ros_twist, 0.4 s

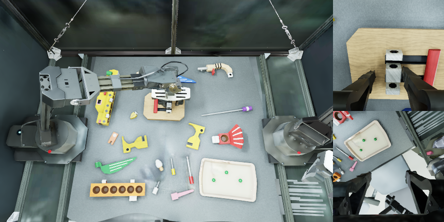R -167 -343 317, -23 18 -96, -58 -81 -1, 60. L 153 16 32, 1 -1 -100, 2 100 -1, 39. Camera -146 29 828, 32 1 -95, 1 -100 0

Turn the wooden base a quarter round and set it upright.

right_twist: {linear: {x: 0.000, y: 0.000, z: 0.000}, angular: {x: 0.00, y: 0.00, z: 0.00}}
right_gripper: {position: 0.060}
left_twist: {linear: {x: 0.001, y: -0.002, z: 0.013}, angular: {x: 0.01, y: 0.00, z: 0.00}}
left_gripper: {position: 0.039}
